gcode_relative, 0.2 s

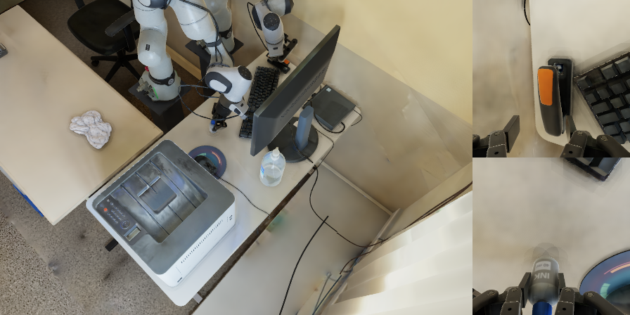R 345 -219 55, -20 -36 -91, 84 -54 3, 36. L 313 295 104, -10 40 -91, -3 -92 -40, 58. Camera 1007 -816 1449, -30 35 -89, 75 67 0

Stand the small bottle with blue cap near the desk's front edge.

T1 G91 G1 X-28.9 Y18.0 Z-0.2 A0.0 B0.1 C-8.9 S0.0
T2 G91 G1 X0.0 Y0.0 Z0.0 A0.0 B0.0 C0.0 S58.7
